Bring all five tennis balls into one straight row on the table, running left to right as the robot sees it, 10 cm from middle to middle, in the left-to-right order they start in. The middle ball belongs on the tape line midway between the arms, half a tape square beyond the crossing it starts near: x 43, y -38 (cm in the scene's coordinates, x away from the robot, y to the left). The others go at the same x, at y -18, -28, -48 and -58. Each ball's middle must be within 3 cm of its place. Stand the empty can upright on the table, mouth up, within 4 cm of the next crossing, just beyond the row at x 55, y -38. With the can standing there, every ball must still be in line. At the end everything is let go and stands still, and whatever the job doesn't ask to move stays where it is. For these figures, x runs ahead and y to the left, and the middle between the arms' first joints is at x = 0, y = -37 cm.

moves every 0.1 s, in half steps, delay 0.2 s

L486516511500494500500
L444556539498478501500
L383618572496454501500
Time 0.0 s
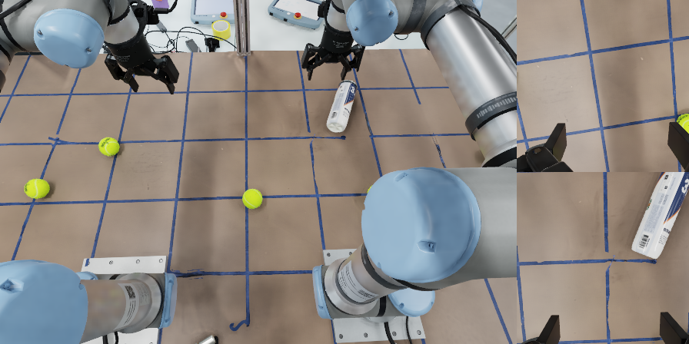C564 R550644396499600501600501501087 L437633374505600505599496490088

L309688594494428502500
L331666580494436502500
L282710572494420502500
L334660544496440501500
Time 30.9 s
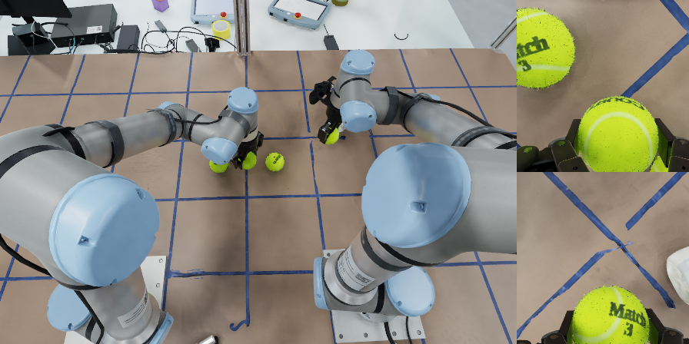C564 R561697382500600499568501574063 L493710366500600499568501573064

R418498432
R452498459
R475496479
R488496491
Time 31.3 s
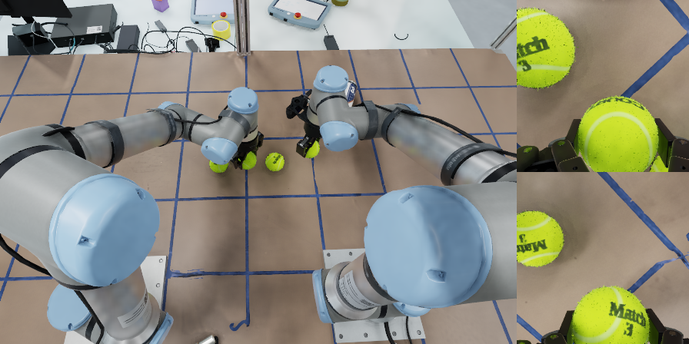C564 R545697370500600499568501574063 L493710366500600499568501573064

R496496498
hold
R504498505
R505500503
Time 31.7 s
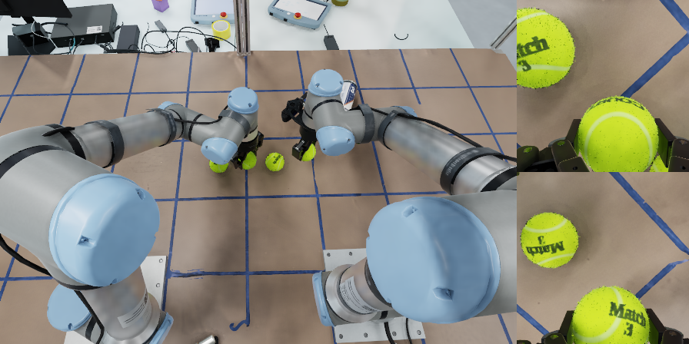C564 R542697367500600499568500574063 L493710366500600500568500573064

R505500503
R505500503
R502500503
hold
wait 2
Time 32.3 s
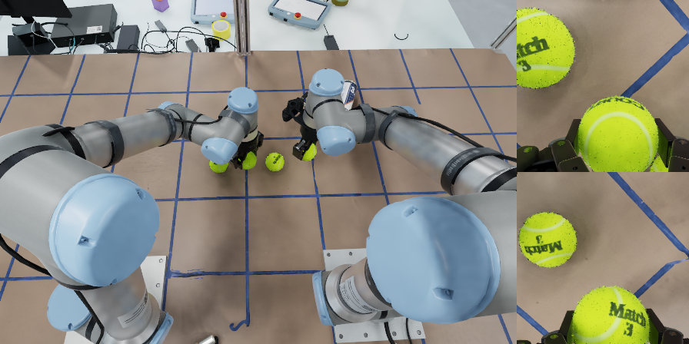C564 R543696368500600500568500574063 L493710366500600500568500573064

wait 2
R499512498 L500502500
R499522498 L502504499502498499490
R499532498 L502508499
R500538497 L502510499
R500542497 L500512497
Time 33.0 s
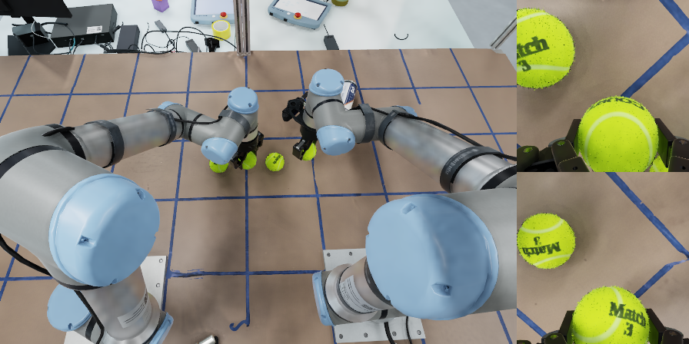C564 R543697368500600500568500574063 L493710366500600500568500573064

R500542497 L500512497
R500544497 L500512497
R499544498 L500512497
R499544498 L500514497
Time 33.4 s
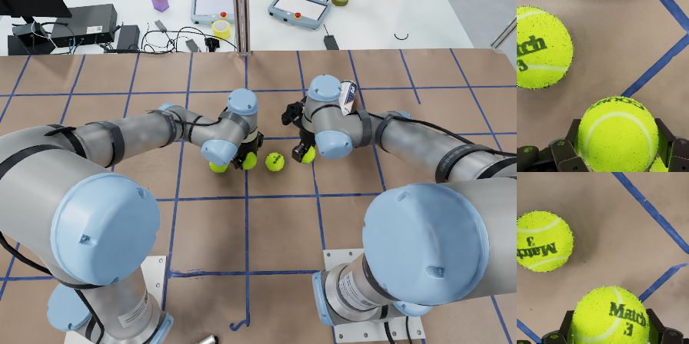C564 R543702368500600500568500574063 L493711366500600500568499574064

R499544498 L500514497
R500544497 L500514497
R500544497 L500514497
R500544497 L500514497
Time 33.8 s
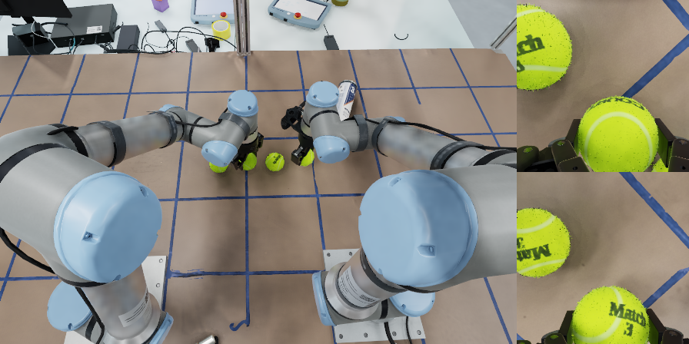C564 R543707368500600500568500574063 L493713366500600500568499574064

R500544497 L500514497
R500538497 L500514497
R500530497 L500514497
R500520497500502500524 L500512497500500500524
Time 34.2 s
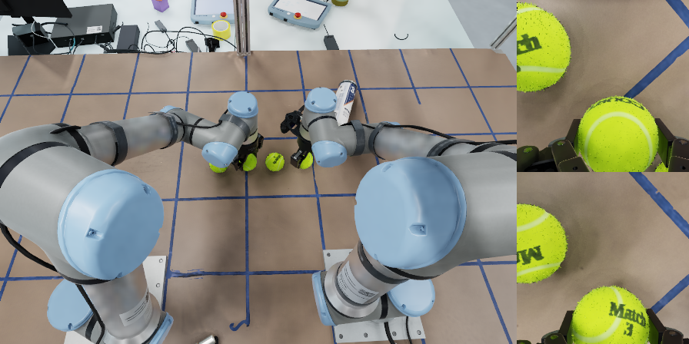C564 R542712368500600500568500574063 L493714366500600500568499574064

R500514497500502500524 L500510497500500500524
R499506498500502500524 L500506497500500500524
R500502497500500500524 L499502496500500500524
R500490497500500500520 L499490496500500500522
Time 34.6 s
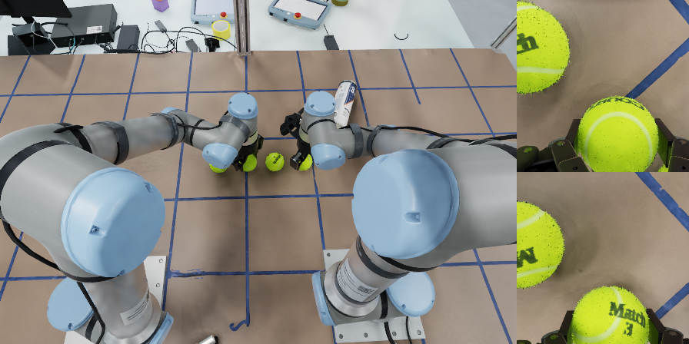C564 R542715368500600500568500573065 L493715366500600501568499574065

R500478497500500500505 L499478496500500500506
R500466497 L500468497
R500458500 L500458500
R500454500 L501454502
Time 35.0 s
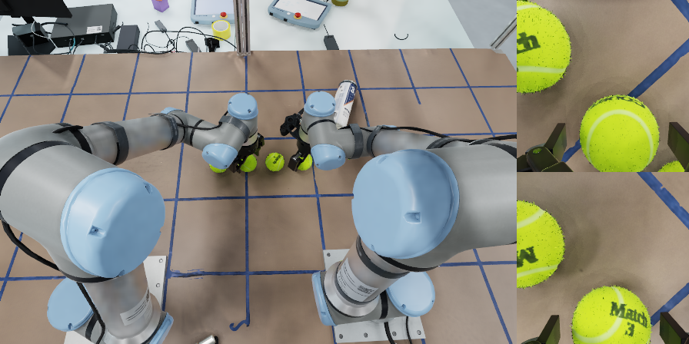C564 R542715368500600500568500573087 L493715366500600500568499574087

R500454500 L501452502
R500452500 L501452502
R500452500 L500452500
R500452500 L500450500
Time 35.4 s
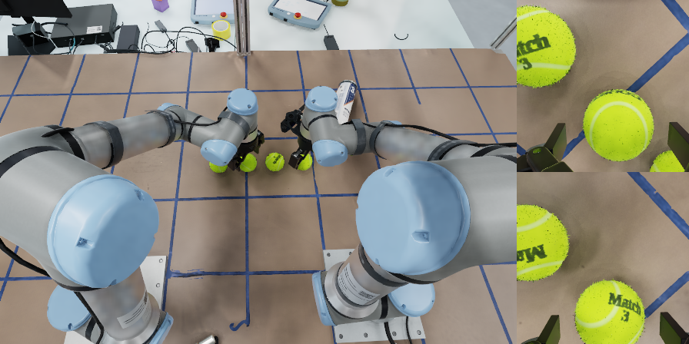C564 R542710368500600500568500573087 L493710366500600500568500574087

R500452500 L500450500
R500464500 L500462500
R500474500 L501472502
R499484498 L501482502
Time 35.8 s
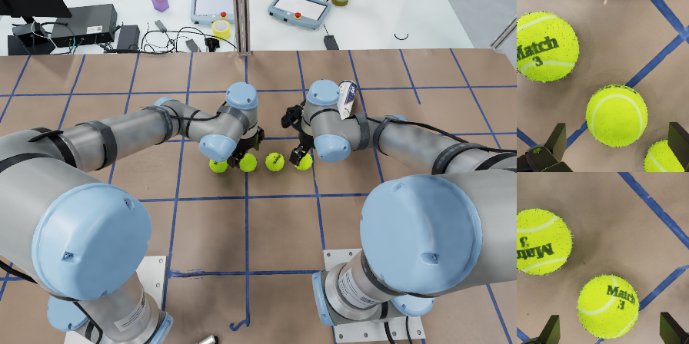C564 R543704368500600500568500573087 L493705366500600500568500574087

R499490498 L501490502
R499494498 L501492502
R500496500 L501494502
L500496500
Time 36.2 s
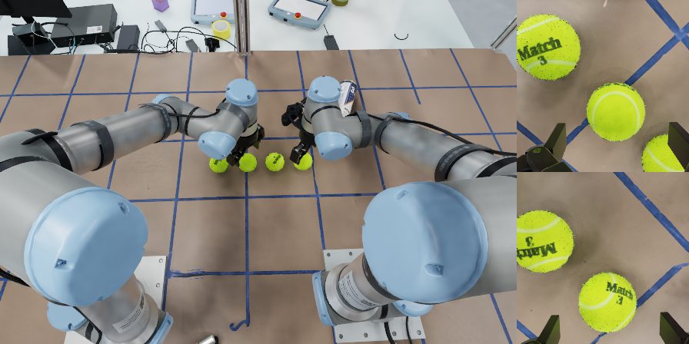C564 R542702368500600500568500573087 L493702366500600500568500574087

hold
hold
hold
hold
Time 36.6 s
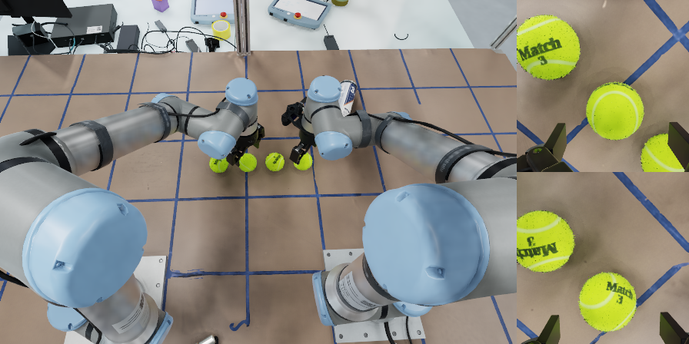C564 R542702368500600500568500573087 L493702366501600501568499574087

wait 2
L492502503
L472502517
L440500537
L396500562
L349500580
L302500595
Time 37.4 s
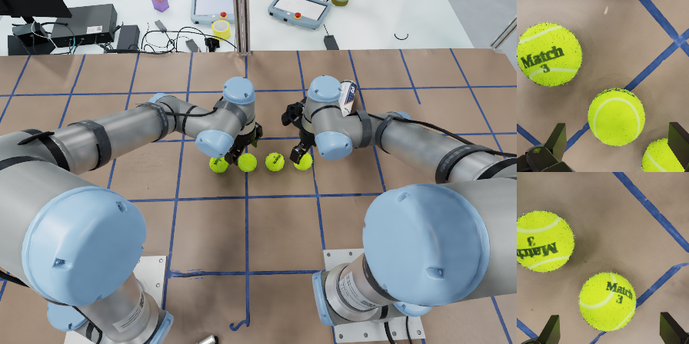C564 R542702368500600500568500573087 L490702368500600501568499574087

L257500602
L301500578
L271500574
L239500563
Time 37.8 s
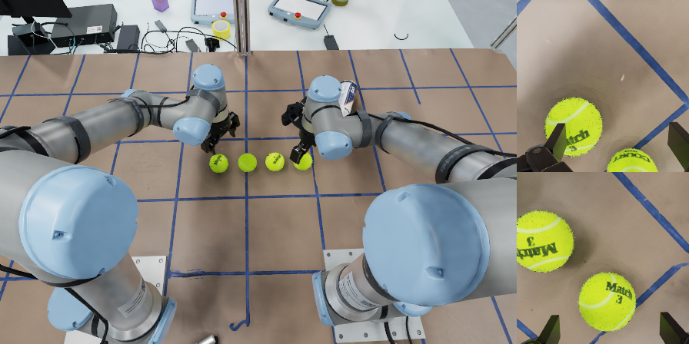C564 R542702368500600500568500573087 L468702378500600501568499574087

L287500546
L246500537
L214498519
L265498509
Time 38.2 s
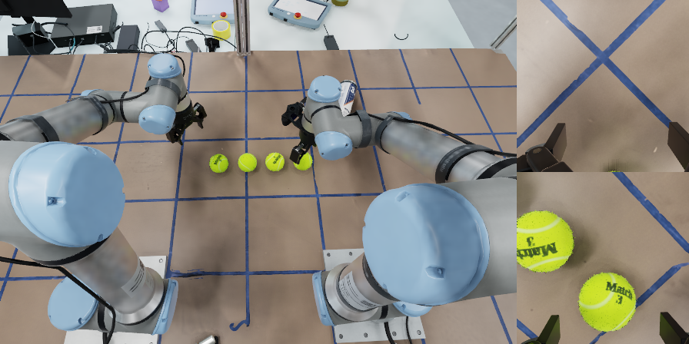C564 R542702368500600500568500573087 L441702386500600501568499574087

L231498491
L206500467
L263500468
L238500442
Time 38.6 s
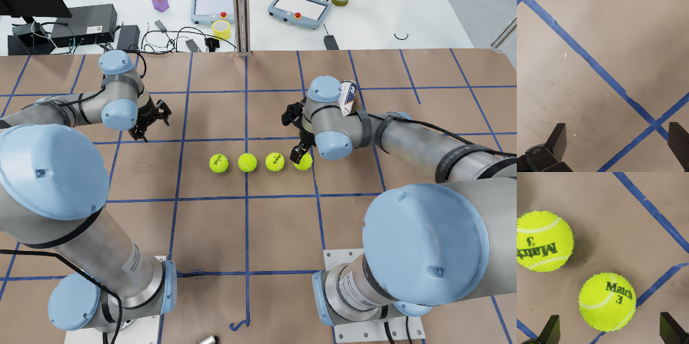C564 R542702368500600500568500573087 L410702388500600501568499574087

L226500418
L282500427
L268500403
L266500381
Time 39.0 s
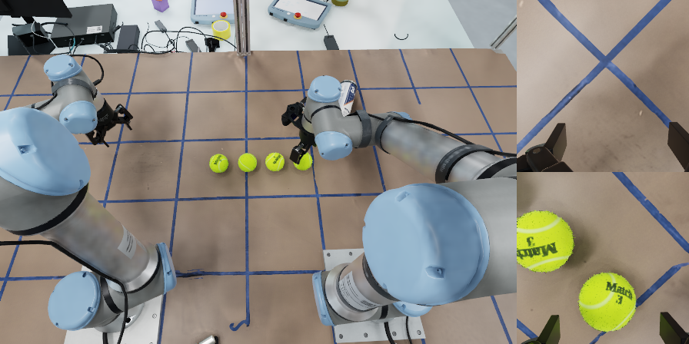C564 R542702368500600500568500573087 L378702382500600501568499574087

L317500400
L310500382
L319500370
L320500356
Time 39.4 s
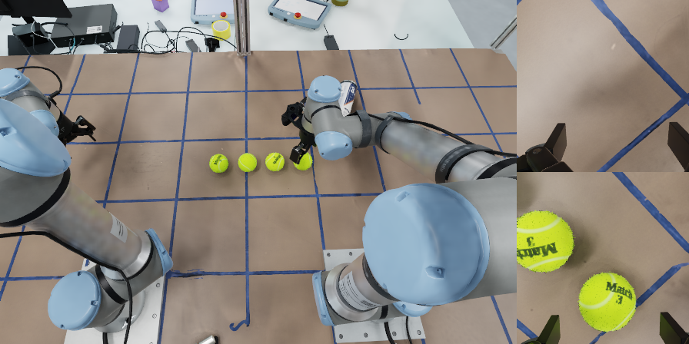C564 R542702368500600500568500573087 L351702370500600501568499574087

L332500352
L354498360
L385498380
L418500409
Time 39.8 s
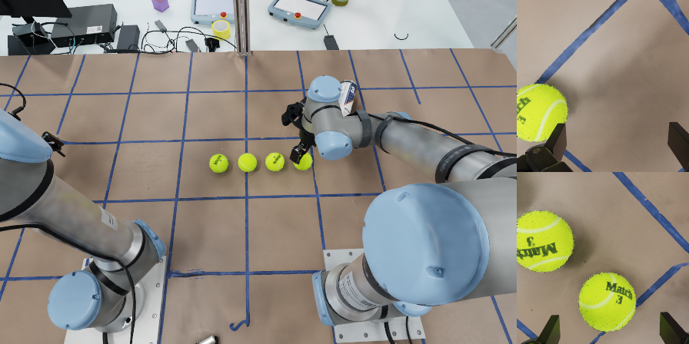C564 R542702368500600500568500573087 L330702355500600501568499574087

L449500441
L470500465
L484500482
L493500491
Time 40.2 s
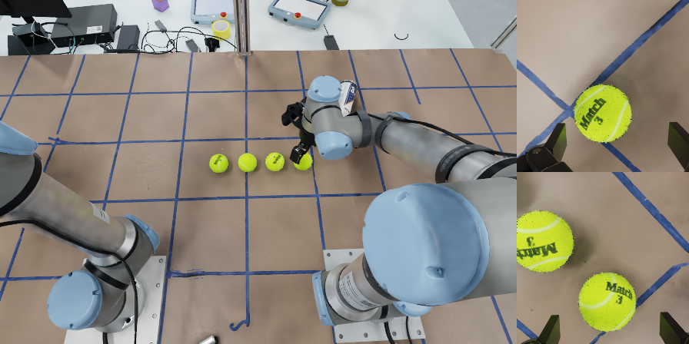C564 R542702368500600500568500573087 L319702343500600501568499574087

L496500495
hold
hold
hold
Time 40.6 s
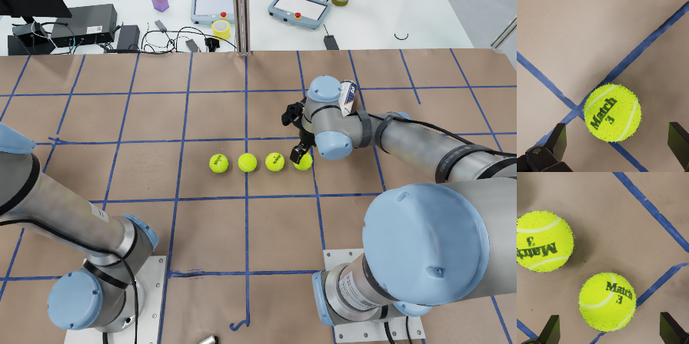C564 R542702368500600500568500573087 L317702341501600501568499574087

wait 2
R501498504
R502496519499504498500
R505490539496510498500
R512486567494518499500
R519480595490526500500
R528476620487534500500
R536474642484540500500
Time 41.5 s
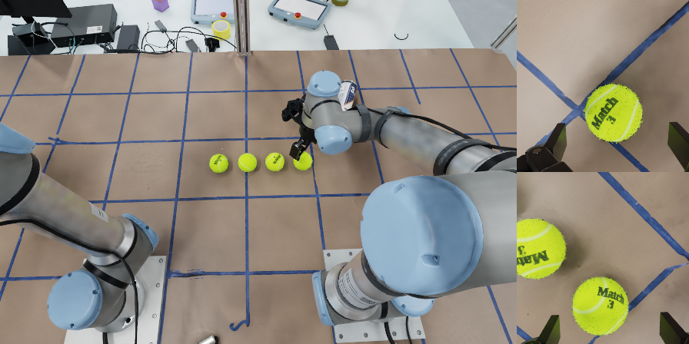C564 R543701372500600498571501571087 L317702341501600501568499574087

R545474661483546498500
R556474675482552499500
R566476684479556499500
R577480689478560497500
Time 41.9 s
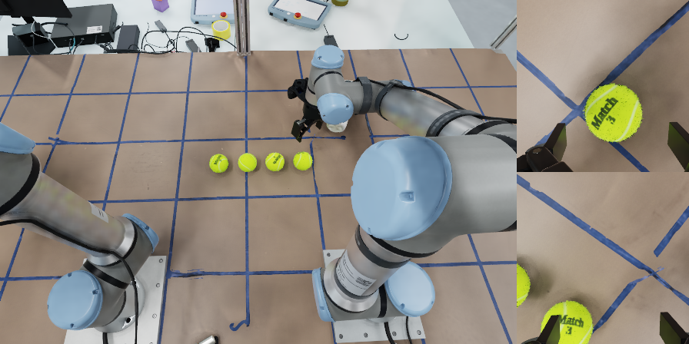C564 R547698388500600492581505559087 L317702341501600501568499574087

R587484688476564496500
R595490682475566497500
R603496673473566495500
R610502663473566495500
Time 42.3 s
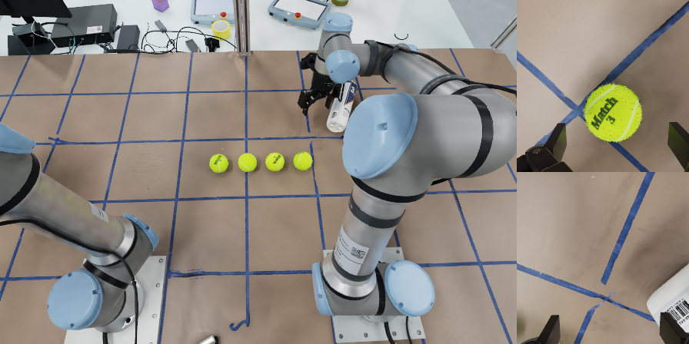C564 R556695410498599484593508536087 L317702341501600501568499574087

R614508647475566494500
R616512630474564493500
R615516613474562493500
R611520596475558494500
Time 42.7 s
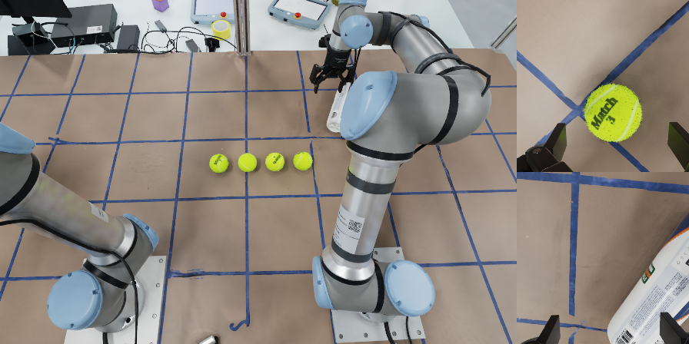C564 R568694430494596474599509509087 L317702341501600501568499574087

R606522579477554493500
R598524563479548493500
R587524549481542495500
R574522536483536495500
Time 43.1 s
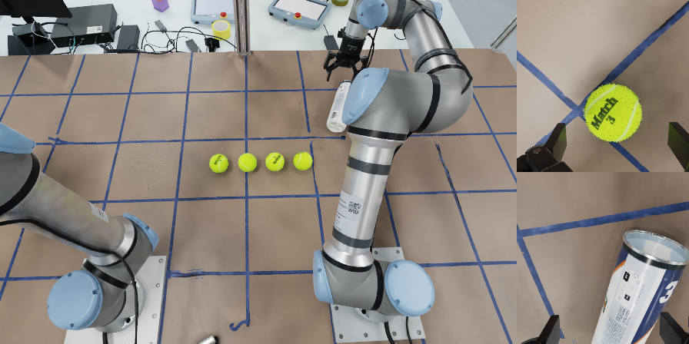C564 R582696443489594466598505483087 L317702341501600501568499574087

R558518525486528496500
R542514518490522497500
R526510510493514498500
R515508506497508500500
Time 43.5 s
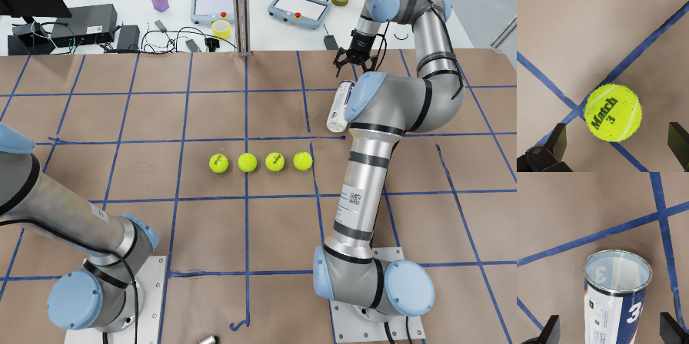C564 R591699448486591462595501468087 L317702341501600501568499574087

R508506504
R504504502
hold
hold
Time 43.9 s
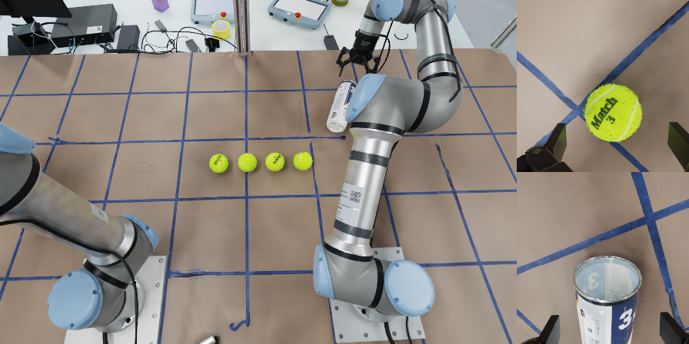C564 R593699449485591461593500464087 L317702341501600501568499574087

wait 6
R499508498 L500508500498500501500
R498518497 L500518500
R498526494499502498500 L502526499
R497532492 L503536498
R495534491 L503538498
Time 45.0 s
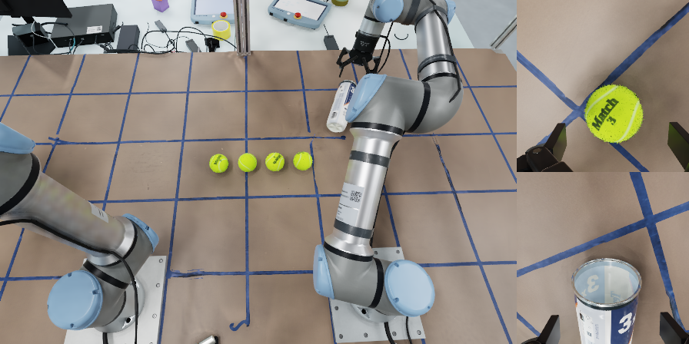C564 R593701449484591461593500463087 L317702341500600500568500574087

R495532491 L503540498498502501500
R495532491 L503540498
R495532491 L502540499
R495532491 L502540499
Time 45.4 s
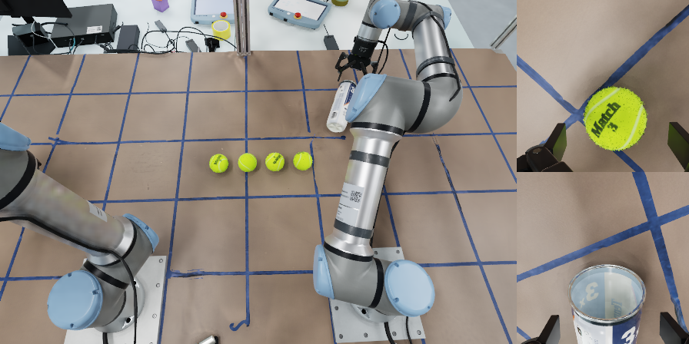C564 R593706448484590460593500463087 L317706341500600500568500574087

R495532491 L502540499
R495532491 L503540500
R495532491 L503540500
R495522494 L503532500
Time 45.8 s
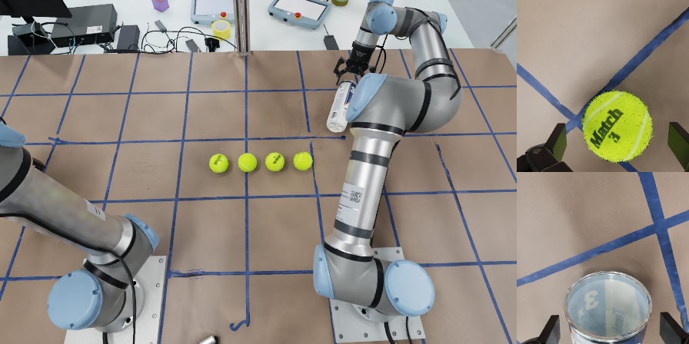C564 R593710447484590460593500463087 L317711341499600500568501573087

R496518495 L502528499
R496512495 L502522499
R498508497500502500460 L502518499500500500460
R498504497500502500460 L502514499500500500460
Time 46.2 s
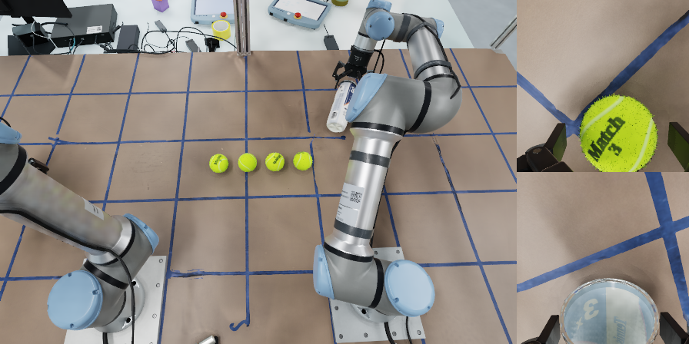C564 R592714446484590460593500463087 L317715341499600500568501573087

R498500497500502500460 L502508499499500498460
R499496498 L502504499
R499486498500500500460 L502494499499500498460
R499478498500500500460 L503486500500500500460
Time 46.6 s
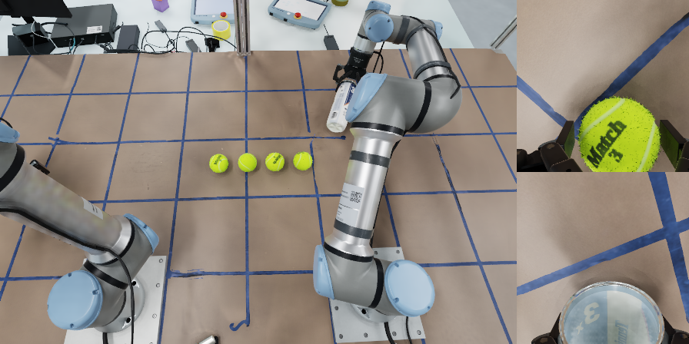C564 R592715446484590460592499462074 L317716341499600500568501573070

R499470498500500500460 L503478500500500500460
R500464500 L501470502500500500460
R500460500 L498464501
R500460500 L498462501
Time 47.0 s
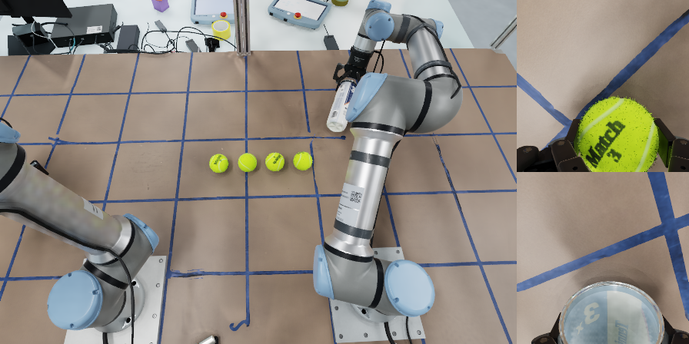C564 R592714445484590460592499462074 L318715340500600499568501573064

R500458500 L498462501
R500458500 L498462501
R500468500 L498470501
R501476502 L498478501
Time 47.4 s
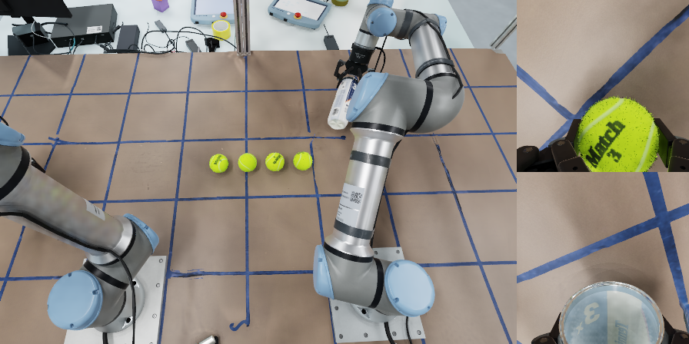C564 R592710445484590460592499462074 L318711340500600499568501573064

R501484502 L498486501
R501490502 L498492501
R500492500 L498496501
R500494500
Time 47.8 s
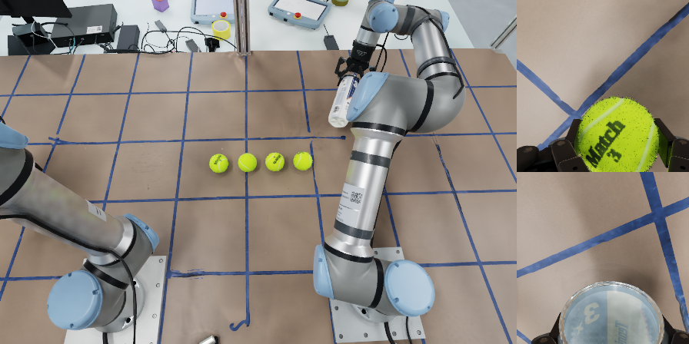C564 R592707446484590460592499462074 L318708341500600499568501573064

R500496500
R500496500
hold
hold
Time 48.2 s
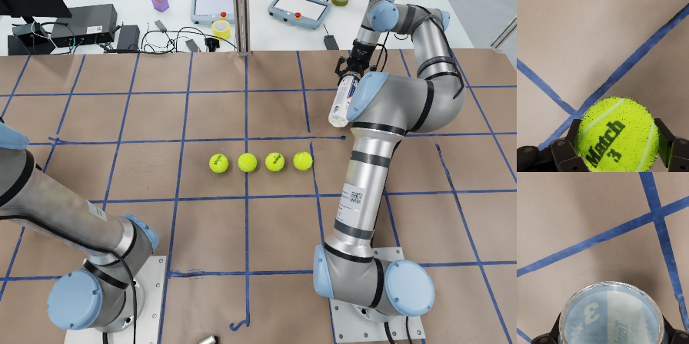C564 R592706446484590460592500462074 L318708341500600499568501573064

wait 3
L509502505
L530502525
L564504552
L604504581
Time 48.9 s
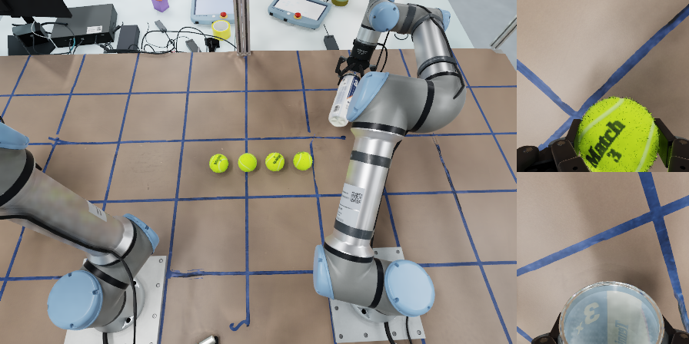C564 R592706446484590460592500462074 L318708341499600499568501573064

L651504608
L697506627
L742504635
L699502603
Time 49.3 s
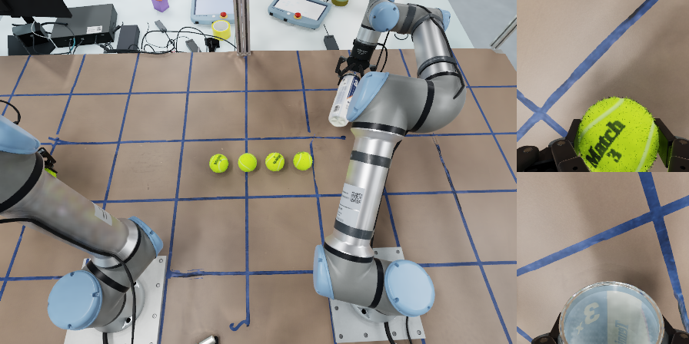C564 R592706446484590460592500462074 L329708350500600499568501573064

L726502597
L755502584
L708502563
L741502554
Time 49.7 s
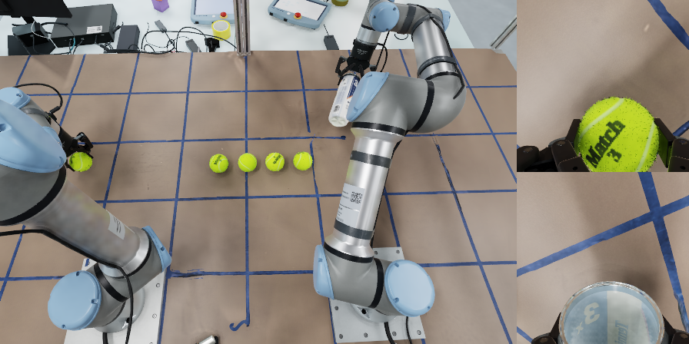C564 R592706446484590460592500462074 L355709364500600499568501573064

L765502536
L715500524
L738500508503498500490
L747500491
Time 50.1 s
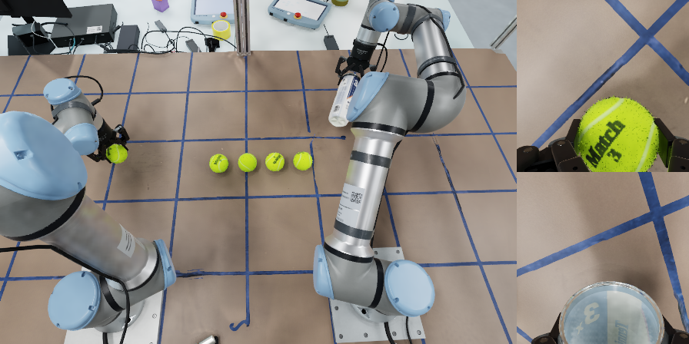C564 R592706446484590460592500462074 L384710372500600499568501573064

L761500473
L705500473
L694500462
L672500456
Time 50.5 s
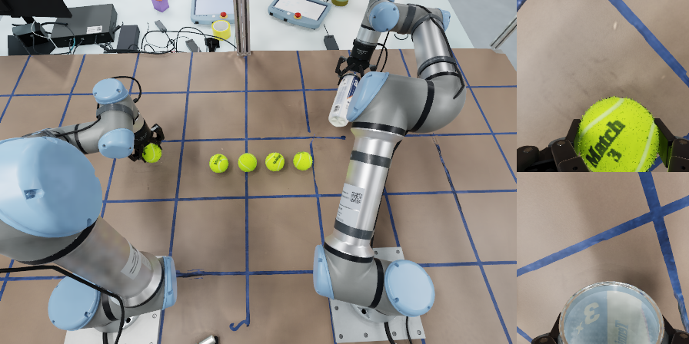C564 R592706446484590460592500462074 L413710372500600500568500573064

L653500456
L621498460
L582498471
L548498483
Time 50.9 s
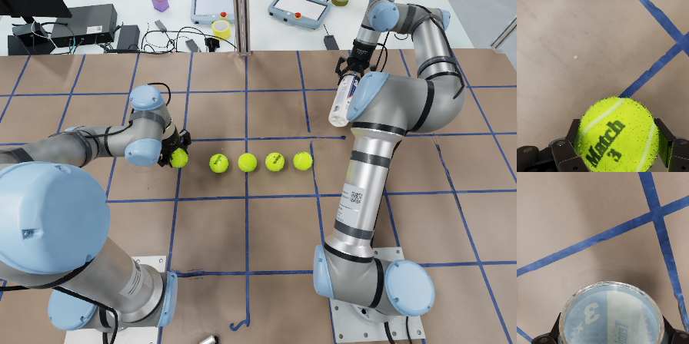C564 R592706446484590460592500462074 L435710367500600500568500574064

L525498490
L512498496
L506498498
hold
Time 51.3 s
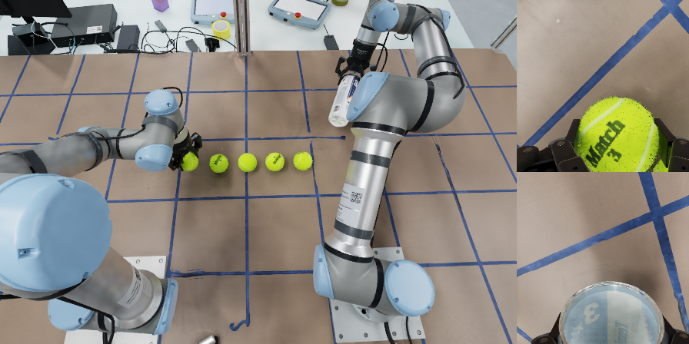C564 R592706446484590460592500462074 L442711364500600500568500574064

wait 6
R497498500501498502490
R489496499501496504490
R476494496503490510490
R462488494505484516490
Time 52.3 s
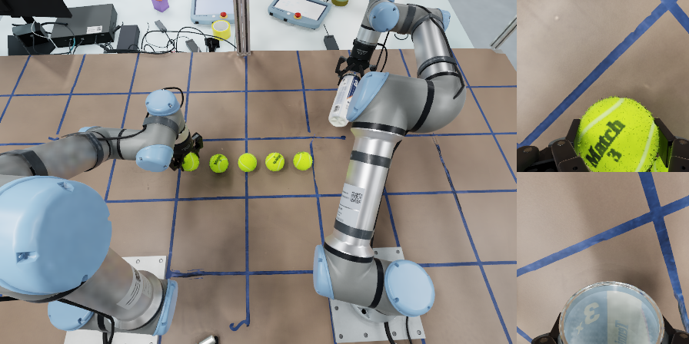C564 R592706446484590460592500462074 L443710364500600500568500574064

R444482491507476522490
R429474487512470529490
R412470483514462534490
R399464478517456540490
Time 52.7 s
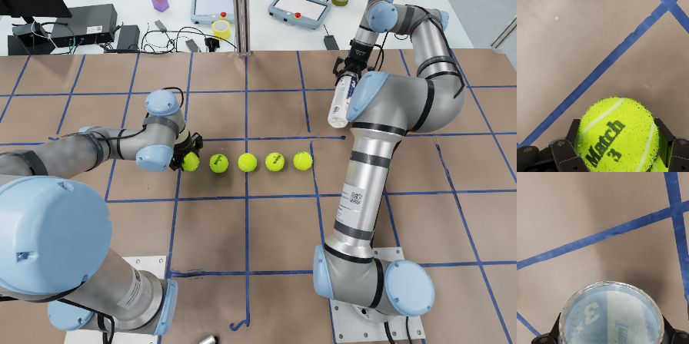C564 R588706445481590460594506468074 L443710364500600500568500574064

R385460474520450545490
R374456469524446550490
R363450465528442555490
R355446459530438558490
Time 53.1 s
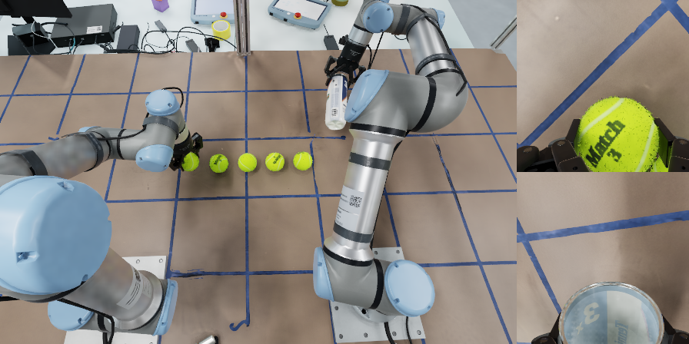C564 R577703442473588462596523485074 L443710364500600500568500574064

R348442452534436562490
R344438447538434564490
R340434443542434566490
R338430437545432567490
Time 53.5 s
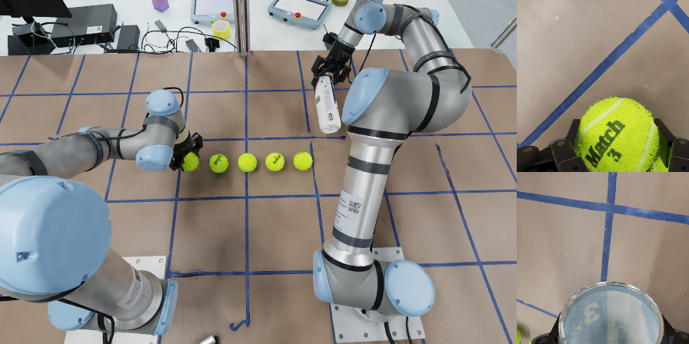C564 R560697437462585464588545513074 L443710364500600500568500574064

R337426432549434568490
R339424428553434568490
R341422424556436568490
R347422422559438568490
